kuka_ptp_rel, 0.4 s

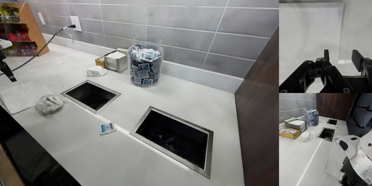R joints 11 1 38 -145 -3 147 54, 301 351 53, 0 0 -100, 4 100 0, 46. Camera 236 -565 400, 67 43 -61, 56 -83 3

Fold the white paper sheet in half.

PTP_REL {A1 -0.16, A2 1.78, A3 -0.13, A4 0.12, A5 -2.21, A6 1.21, A7 1.57}
GRIP(46.1)
